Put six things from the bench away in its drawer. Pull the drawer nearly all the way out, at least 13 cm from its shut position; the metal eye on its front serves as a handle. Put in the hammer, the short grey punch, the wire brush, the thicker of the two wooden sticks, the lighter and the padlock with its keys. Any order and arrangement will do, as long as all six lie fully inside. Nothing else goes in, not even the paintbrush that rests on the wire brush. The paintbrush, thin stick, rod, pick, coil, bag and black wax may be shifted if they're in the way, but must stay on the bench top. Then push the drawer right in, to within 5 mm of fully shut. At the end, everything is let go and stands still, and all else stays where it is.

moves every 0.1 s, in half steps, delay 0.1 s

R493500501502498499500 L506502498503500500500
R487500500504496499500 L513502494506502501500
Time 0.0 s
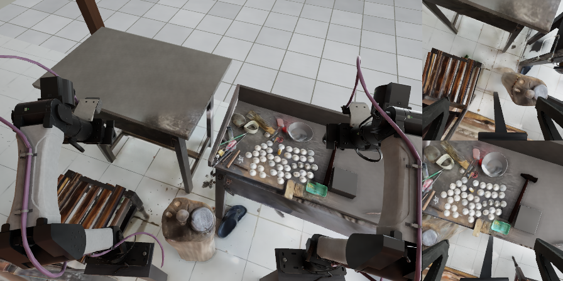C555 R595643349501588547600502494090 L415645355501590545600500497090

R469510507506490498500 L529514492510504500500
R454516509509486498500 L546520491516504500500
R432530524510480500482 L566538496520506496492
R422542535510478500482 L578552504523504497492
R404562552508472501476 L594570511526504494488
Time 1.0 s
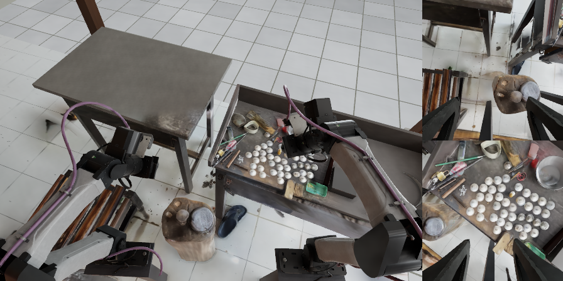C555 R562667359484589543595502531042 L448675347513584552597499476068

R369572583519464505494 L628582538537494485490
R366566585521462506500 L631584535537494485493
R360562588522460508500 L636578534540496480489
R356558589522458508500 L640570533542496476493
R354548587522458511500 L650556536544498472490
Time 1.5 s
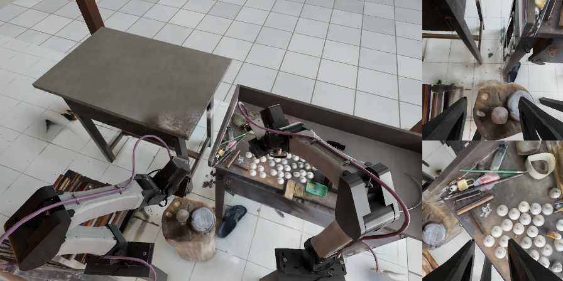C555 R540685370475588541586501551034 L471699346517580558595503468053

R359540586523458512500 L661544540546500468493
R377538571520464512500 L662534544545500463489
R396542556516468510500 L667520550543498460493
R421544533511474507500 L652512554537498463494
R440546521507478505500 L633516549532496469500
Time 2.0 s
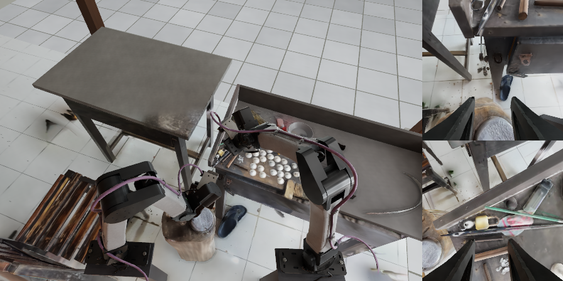C555 R515700384463584539572499570034 L500721348527567569592503461036

R463540505503484503500 L598518544524496475500
R475534497500488503500 L574522538519496485500
R482518497501492504500 L542520530514496491500
R485512497501492504500 L526520525509496495500
R487512493500492503500 L507520515506498501500
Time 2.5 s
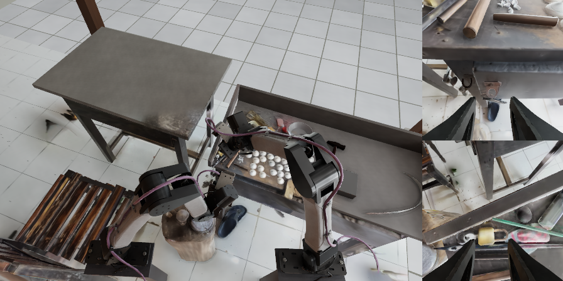C555 R511706385461584538568498574034 L516729354533557575592498461035

R488514492497494503500 L496522511504498505500
R490516490497494503500 L496512508
R490516490497494503500 L501506507
R492514491 L502500509
R494512492 L502500509
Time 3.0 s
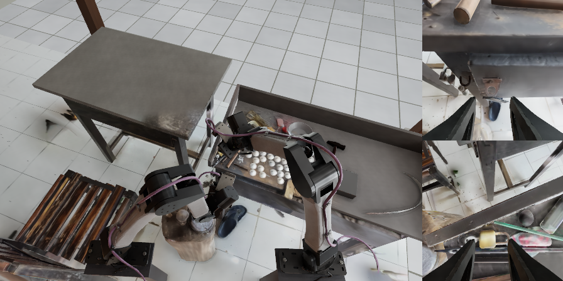C555 R510707385459583538566499575034 L516732354532558575592499461035

R496504495 L502500509
L502500509
L501498507
L499498506
L499496506
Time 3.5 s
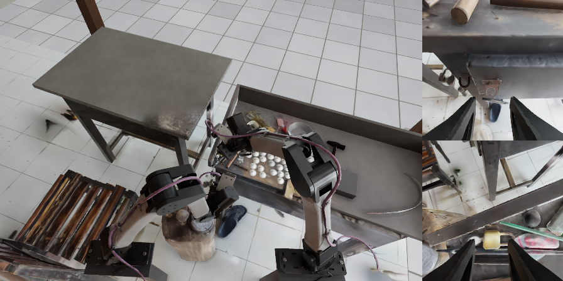C555 R509708384458583536565500576034 L517732355532557575592500461035

L500498503
hold
hold
hold
R502508499 L509504514500500497500
R503514497499498498500 L519504526
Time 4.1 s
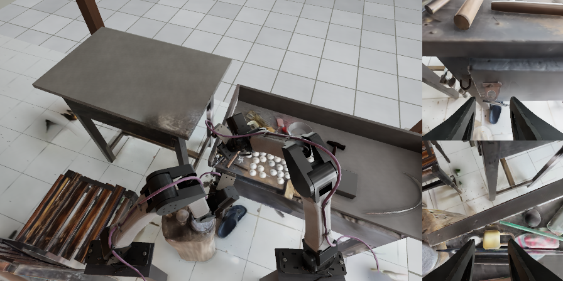C555 R510708384458583536565500576034 L517732355532556576592500462035

R503524497499496498500 L528504534502500493500
R503530500 L529500533502502493500
R503532500 L521502516501504494500
R503532500 L519496513501502494500
R501522504 L506494508499502496466
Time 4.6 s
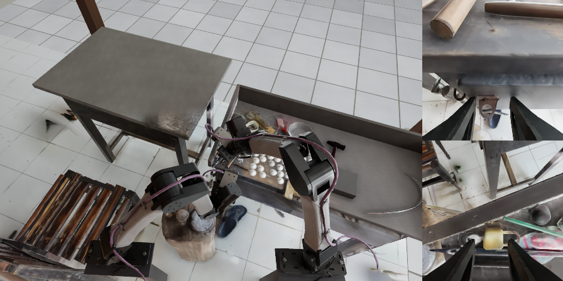C555 R510712383458584535564500577034 L520734359532555577593500462035

R501514507 L498498504497500497466
R500500500500500500500 L500500500500500500480
R500500500 L500500500500500500480
L500500500500500500479
hold
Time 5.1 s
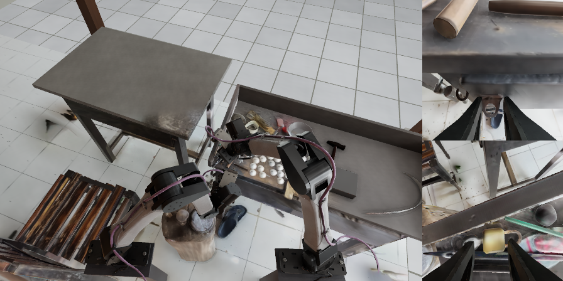C555 R510715383458584535564500577034 L519734360530555578593502463021

R501504502 L500494500
R503506503500500500500 L502490499500500497490
R503506503 L503478497501500494490
R503506503 L506468495501502492490
R503506503 L505464491500502490490
R503506503 L504460486498502488490
R503506503500500500466 L495464465500502490490
R503506500498500501466 L487466446500502490490
R503508497497500500477 L476468429501498492490
R502506496497500500477 L472470415501496492490
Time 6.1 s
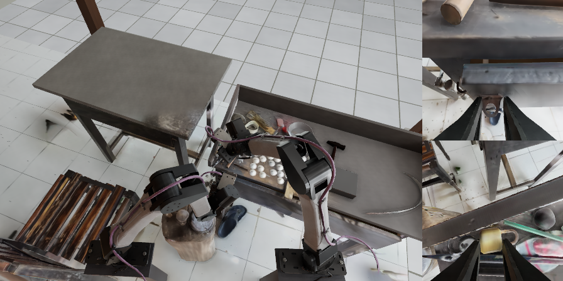C555 R509715384457583536563499578023 L517734356533556576592500460021

R500478500501500502477 L469472411501496492490
R497448503504500502490 L471474413502496490490
R498410504507502505490 L473476422502496493490
R499370506511502507490 L476478432502496493490
R514366491508514507490 L482480445501496494490
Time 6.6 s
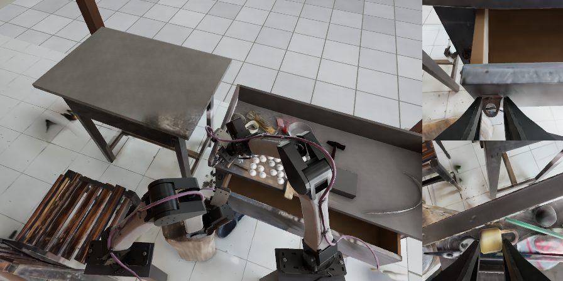C555 R510714382458584534563500578023 L511734340533557576592500460021

R525368483508526507490 L483480454502496496490
R552396463501548504490 L487480462502496496490
R580434440489566499490 L488482466501496494490
R606462424481590495490 L489482468501496494490
R616468421481608495490 L492482471501496494490
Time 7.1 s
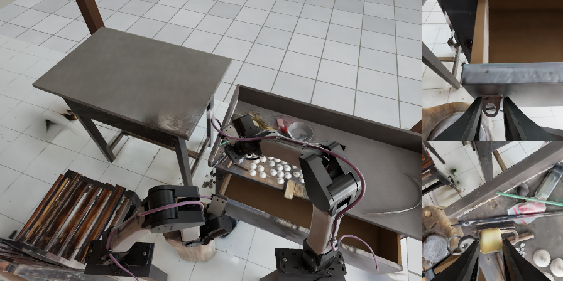C555 R519701374465586538578504563023 L508734333533557576592500460021

R630472415481628495490 L491482474
R643476413479640494490 L491482474
R652482408479650496490 L489488473500496497514
R658488400479652496490 L486494473499496498512
R662492395479654499490 L487480472500496497511
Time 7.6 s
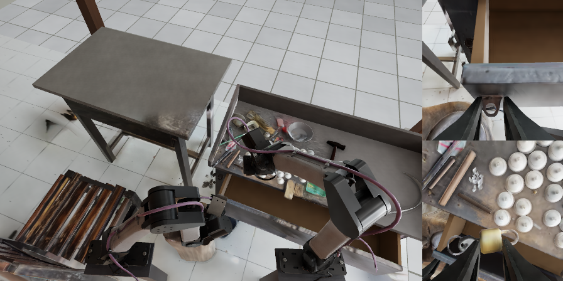C555 R541702355497595532600505494023 L508734332533556576592500461027

R666492394480654501490 L490468485
R661492390482654507490 L488446492
R654492385483650511490 L488430489
R641496385485644517490 L495410497496500498500
R630500384487638519490 L501400504493502501500
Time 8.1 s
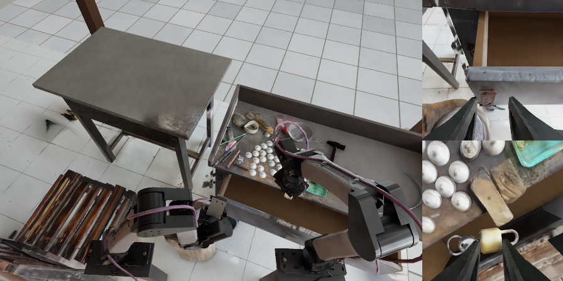C555 R572705335513599509553501415023 L508726330534555577592497462032

R610512398489622519490 L507390531484506505500
R595522410491608518490 L514390553474512513500
R571532432493584513490 L516418583460518527494
R558538448495566509490 L513452592447526540494
R537538470497542505490 L508504596435536553495
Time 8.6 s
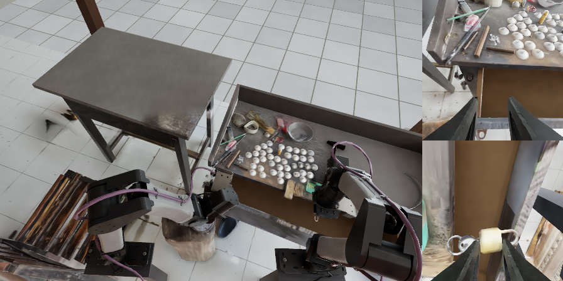C555 R594711316500600494477494403023 L514701345535559573592491463029

R526538481497528503490 L503542590423540560500
R516528495502514499490 L500568564423542557500
R513520500503508495490 L495572535425540553500
R510506502503504495490 L482566497434534543500
R508498501502502493490 L481554482445528534500
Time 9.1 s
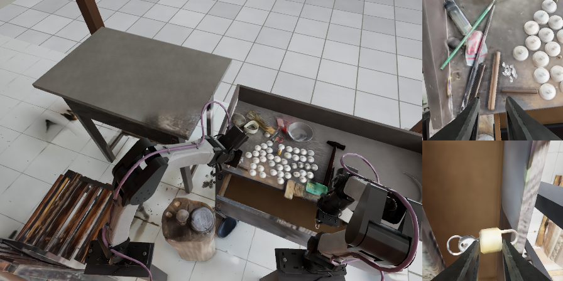C555 R597718313494600492464490407023 L520702374524586545588500453026

R509494498501502494490 L473552460457520527500
R506494495499504496490 L472550453467514519500
R507492492498502494490 L476534455474508513500
R507492492498502494490 L484518467482506507500
R507492492498502494490 L488510476485504504500
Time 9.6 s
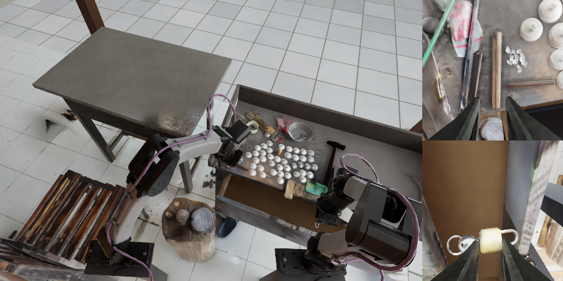C555 R598719314495600494464492407023 L518710372516595527584502445026

R507494492 L491508479490502503500
R504494492 L492508481490502503500
R502498493 L492508481490502503500
R501498494 L493506482491502502500
L496504488493500501500
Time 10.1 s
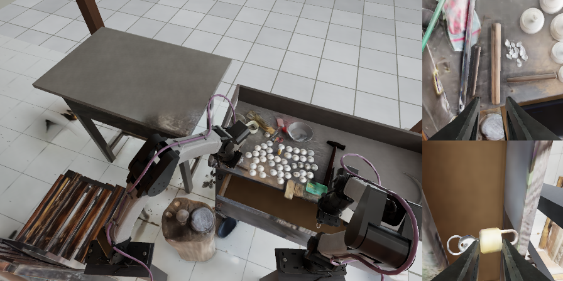C555 R598718313497600493463492407023 L517711371515596524583501444026

L497504493
L497502497
hold
hold
hold
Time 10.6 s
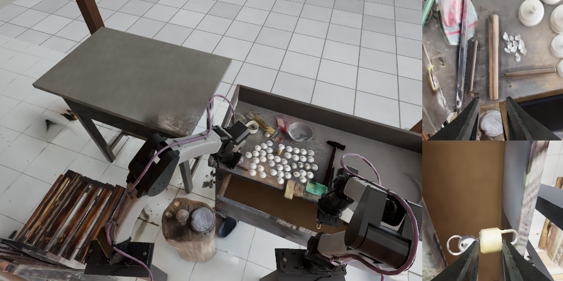C555 R598718313497600492463492408023 L517711369515596522583500444026

R501508502 L500510500
R501516502 L499518498
R500530503 L499530498
R501542504 L500540497501498502500
R503554507 L503540500
R506562513504502499490 L505536503
R508572517507500499490 L507526505
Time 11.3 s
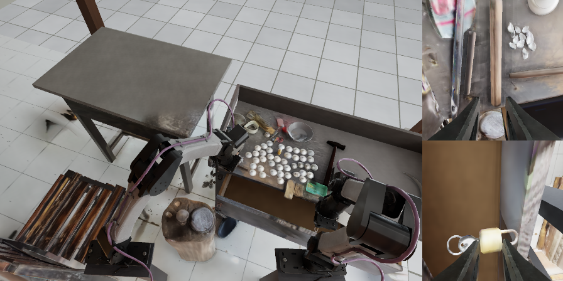C555 R598724311496599490463490408023 L516716368514597520583500444026

R507578515507500499490 L507520505505498496500
R507576518507500499490 L505514503
R507570518507500499490 L505514503
R507560518507500499490 L504514502
R505552516509500498490 L504514502
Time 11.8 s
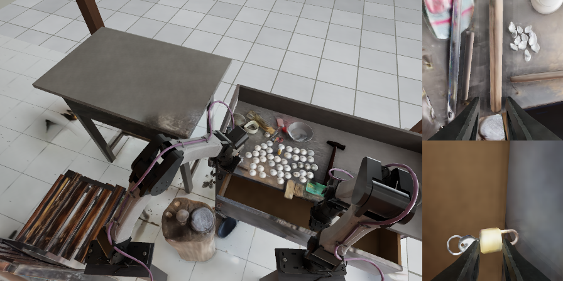C555 R598738311496599489462489408023 L516718369514597521583500444026

R505540516509500498490 L503514500
R504532515509500498490 L503514500
R504520515507500499514 L503514500
R503514510504500499512 L502514499
R501510507503500500511 L502514499
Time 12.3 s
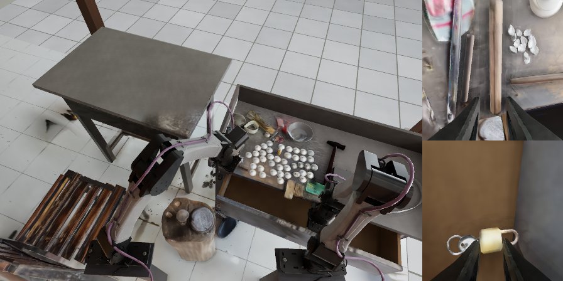C555 R599744313497600492462492408029 L517718369515596522583500444026

R498508504 L500514497
R498508501 L499514496
R497508500 L497514497
R500500503 L497514497
R501490507 L497514497
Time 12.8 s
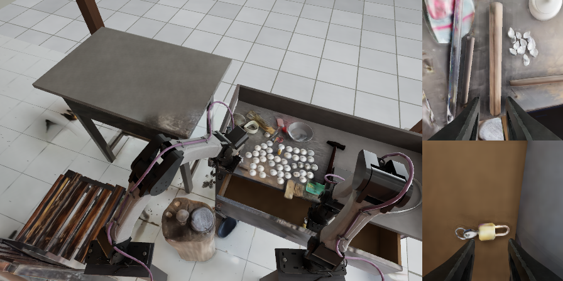C555 R599744313497600493462492408035 L517718370516596523583499444026

R505464516504500499500 L499514496500500503474
R511442527507500499500 L499514496500500503474
R512408531510500497500 L499514493497500503490
R514390533510498497500 L499514493497500503491
R512368531510496497500 L506480498499500498491
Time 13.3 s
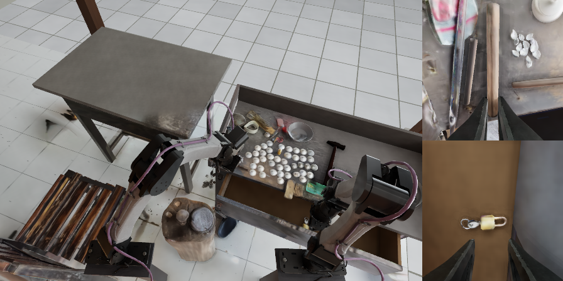C555 R600736314498600494462494408035 L517718370515596524583501445009

R505356516503494500500 L513446503503500495491
R496366501494484502500 L515402506505500491491
R497374505490472500500 L519358508508502488491
R507400528488450494505 L521340501508510488491
R516418549488432489505 L522336490507520489491
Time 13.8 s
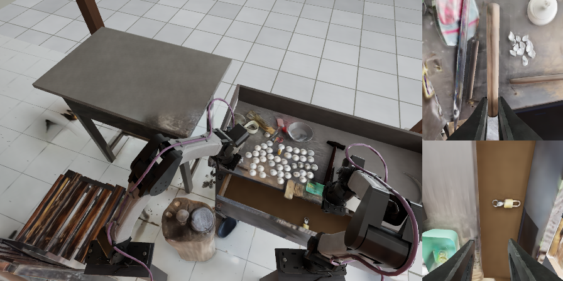C555 R604712323503600503466504406034 L517715370514596523583501445009

R535446582492410481509 L519368466497542497491
R551468608495394475506 L516408446491560508491
R564480636502378470505 L523452420486586514491
R574482659511368466500 L529482402482606519491
R575486663518368468500 L539506386484626521491
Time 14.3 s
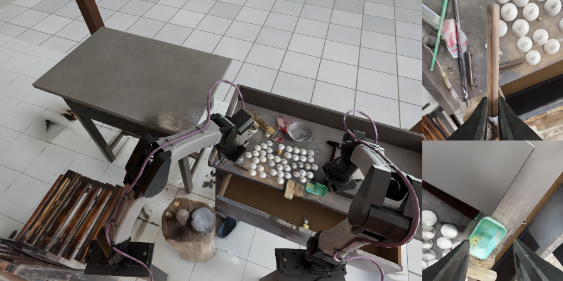C555 R611703342511599503523501403046 L521696367521596517566499425009

R573488660522372470500 L541522379485638523491
R560496637520390474495 L535532384485634523491
R551498621521404478495 L532532397488626520491
R535508590516424485492 L524536416488606517491
R521514568514440491495 L515540429488588517491
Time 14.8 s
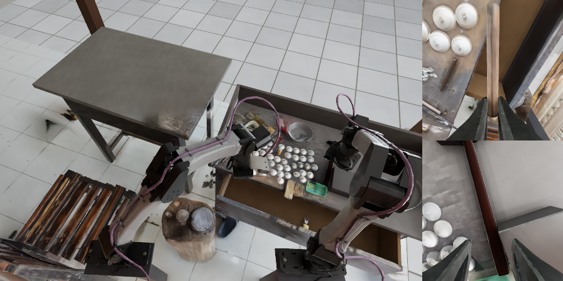C555 R622705366516597520578500438041 L531704349511599496497497400009

R510518541509460495500 L503540446487564519491
R500520523507474499500 L493538457487546519491
R501508520507486499500 L488530466488528517491
R500504516508490501500 L483522473489518514491
R500502513507494502500 L488502479492512509491
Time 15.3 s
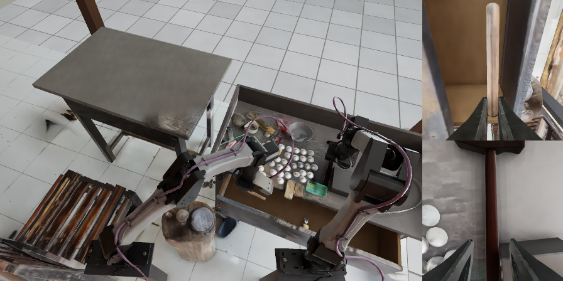C555 R624709370514596523589498454037 L532717342498599488466488407009

R500502513507494502500 L495490484494510505491
R499500511506496501500 L499480486497508503491
R499500511506496501500 L500478487497506503491
R499502508 L497482484497506503492
R498500507 L499482486497506503492
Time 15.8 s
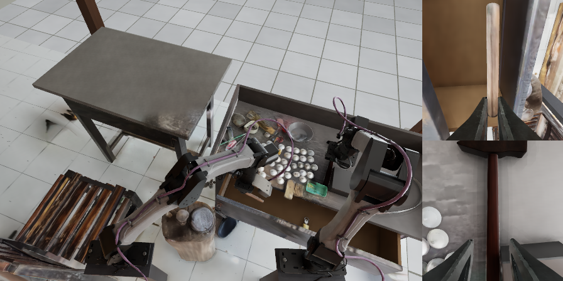C555 R624709371514596525589499455037 L531718341496599487465486408009

R498502504 L497486487497504503492
L500486490
L499494493
L499498496
hold
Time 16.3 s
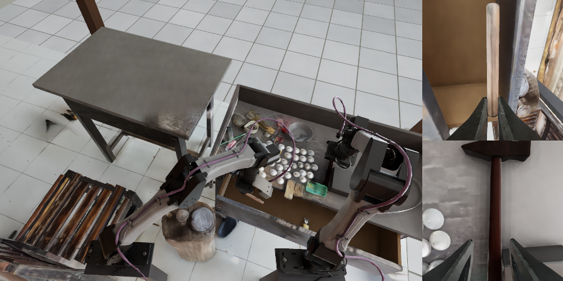C555 R624710372513595527590500456037 L531716339494599486463484408009

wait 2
R503506497 L503508500
R505514496 L503516500
R506524495498502501500 L503532500
R507528497 L501548502
R506526501 L500566500
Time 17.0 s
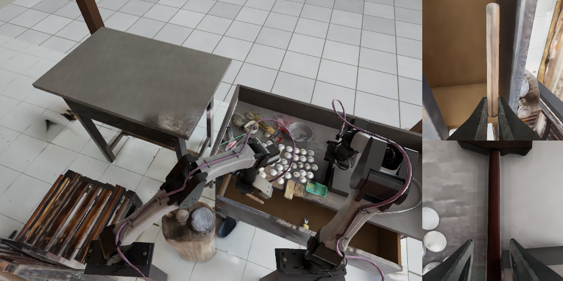C555 R624712371513596525590500456037 L531717339494599486463484408009

R505522503 L503578500499502498492
R504516505 L504592502
R501514502 L505600503
R500512497 L513592510502500496492
R499508496 L521578516504500492491
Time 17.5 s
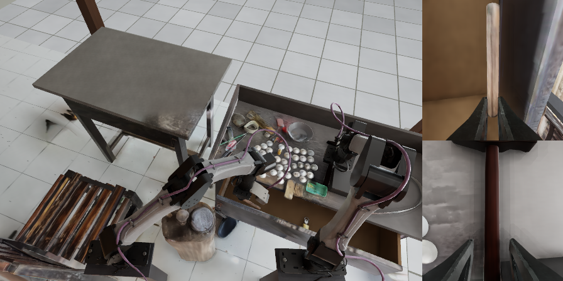C555 R625716372513595527590500455037 L530732339492598484462482409009

R498506494 L528558521504500489492
R498506494 L534542526507500487492
R498506494 L531528526507498487492
R498506494 L522524521505498491492
R498506494 L515520519505498493514
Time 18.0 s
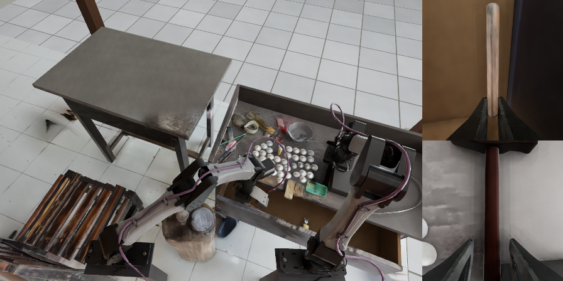C555 R625716372514595527590500456037 L532742339494599485462484409009

R498504491 L514516517505498493512
R498504491 L512510518505498493510
R497504493 L512506521507498492500
R498504491 L511506520507498492500
R498504494 L512506518505498493500
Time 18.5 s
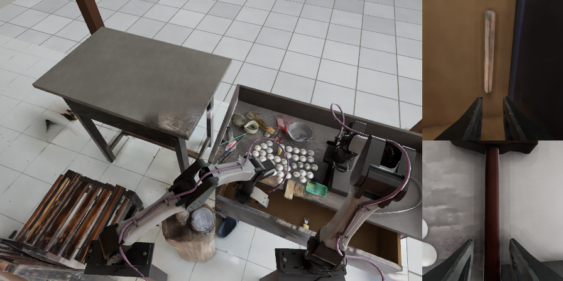C555 R625716372513595527590500456037 L532743339494599484462483409020

R498504494498500501462 L510492515505500493500
R499502496498500501462 L506478511506500495500
R497502497498500501484 L503452507505500493500
R497502497498500501484 L498424504505500493500
R497502497498500501484 L498382504507500492500
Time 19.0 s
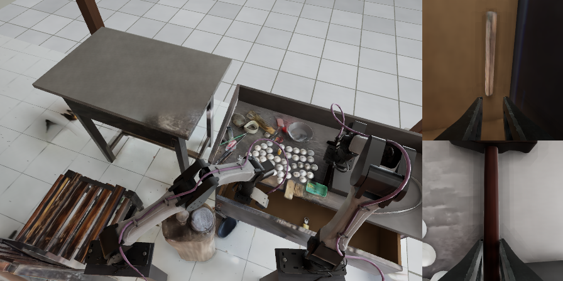C555 R625716372513595527589500455016 L532744339495599484462484409020

R497502497 L501350504508500488500
R501474504502500499490 L494334515506500485500
R504444512506500498490 L482336522503500485500
R508406517509500495490 L472354545500502477505
R510368522515500493490 L463372569496504470505
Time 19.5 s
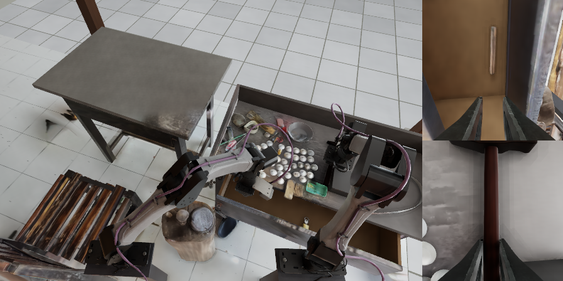C555 R625716371512596526590500455016 L534720342505599489460492409021

R513346523518502491490 L459396592493506459510
R514334527522502490490 L465414606491510451507
R519338520524512488490 L476446604491512448500
R519348505522522490490 L490468598493516447500
R513378469516540495490 L501490571493516454490
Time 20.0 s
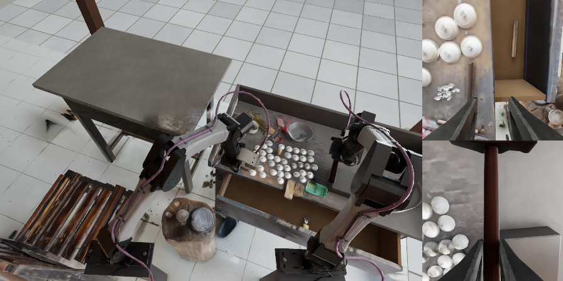C555 R623701367510597521589501454016 L526707363528595485459498409031

R510402443512554498490 L508516551491516461490
R508430408506574501490 L504536517488512476494
R505456380500588503490 L503540495487510487500
R506470361498604507490 L504518489491506492500
R511474357499612506490 L504504489493504495500
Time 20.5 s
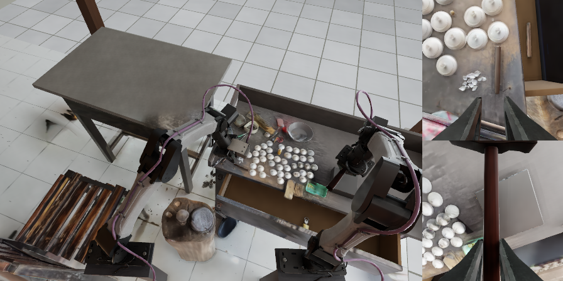C555 R620694347508599510565502424016 L524711373543588480455502411022

R516476364504616502490 L501502489495502497500
R517482368506614501490 L500502490495502497500
R517498391507602499490 L498502491493502498500
R517514406509590498490 L497502490493502498500
R518528436511572494490 L497504490494500499500
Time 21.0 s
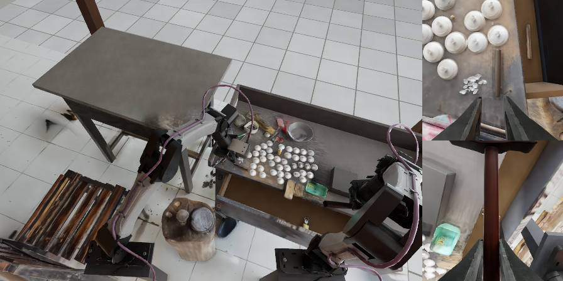C555 R619697315499600497500497400016 L525711372544587479453503412022

R526532456512558490490 L497504490
R534528485513538484490 L497504493
R542522504513524481490
R542516517512512480490 L500496500
R542512520509506480490 L501496502
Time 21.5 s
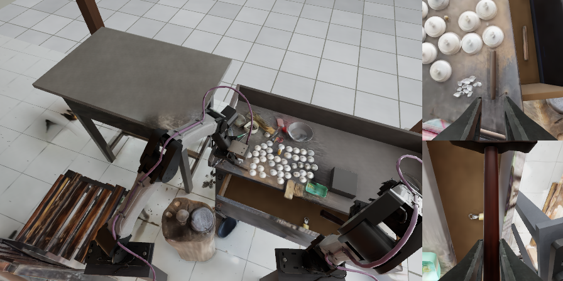C555 R616707303491600496469494405016 L525712371544587477453501412022

R539504520508504481490
R539494520508502481490 L501496502
R539488520508502481490 L501496502
R538486518508502481490 L500496503
R534486516506502482490 L500496503
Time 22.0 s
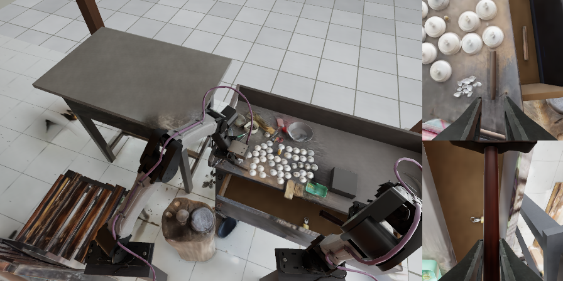C555 R617709303492600497467495406016 L525712371544587477453501412022

R534486516506500482490 L500496503
R531486513506500485490
R527486511504500486490 L501496502
R522486508504500489490
R518488506502500490490
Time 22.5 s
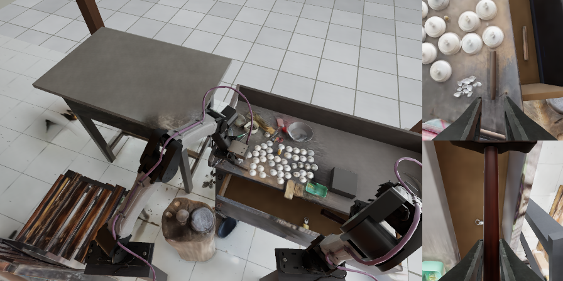C555 R619709305496600500466498406016 L525712371544587477453501412022

R511492504501500494490
R506496501 L501496502
hold
hold
hold
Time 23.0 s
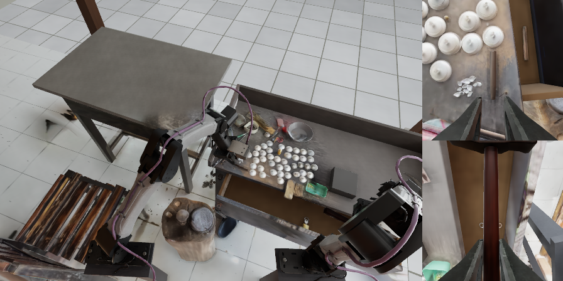C555 R622707306500600501466501406016 L525712371544587477453500412022

R496502498
hold
hold
R496502498
R496502498
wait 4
R497512500 L504494502502502499500
R500522500 L510490502502502496500
R500540500 L510502497500504497500
R497558500 L506520488
R494576499 L506534485496504501500
R500584503 L505544483496504501500
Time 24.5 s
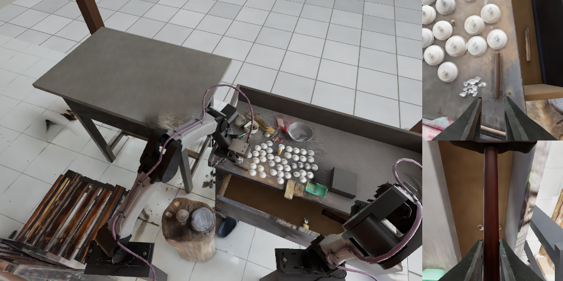C555 R621713305498600500466499406016 L526711372545587478453502412022

R505596503503500495490 L505548483496504501500
R509602505505500493490 L503556482494504502500
R512598506507500492490 L502552483494504502500
R516590507507500489490 L503550485494504502500
R520574512508500488490 L501552482493504503500
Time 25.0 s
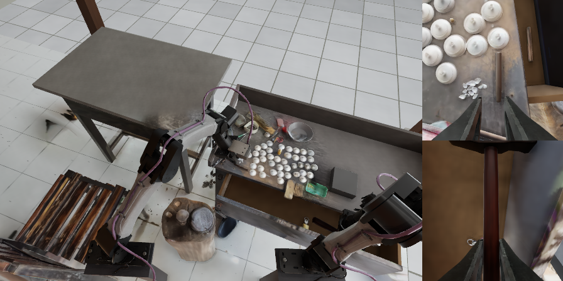C555 R619731304495600498466496406016 L526712372546586479453504412022

R517564512507500489490 L499552480493504503500
R517550512507500492490 L498550478493504503500
R513540510507500492490 L498548478491504505500
R508524507503500495514 L499544480493504503500
R504514505503500495514 L501542482493504503500
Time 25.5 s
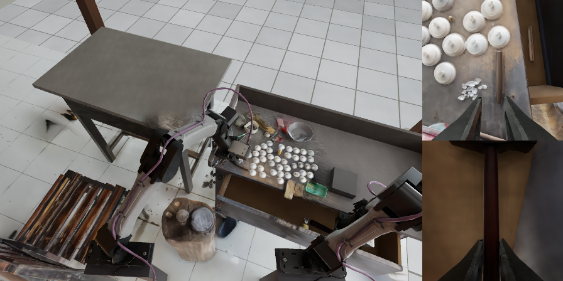C555 R621742305499600500466499406017 L526714372546586479453504412022

R497508500502500499512 L499538483493504503500
R493508498 L499528486494502502500
R490508498 L498512491
R490508498 L496508495
R497498503503500500500 L495508497
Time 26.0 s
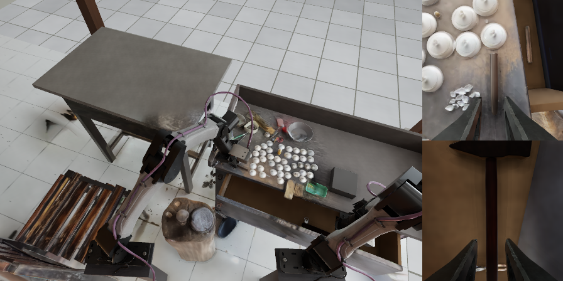C555 R622742305501600500466500406029 L527718370546586476452501412022

R501488504 L493508498
R510462512504500499500 L493508498
R518438519506500495500 L493508498
R519406520508500494500 L493508498501500504478
R519388520508500494500 L493508498501500504478
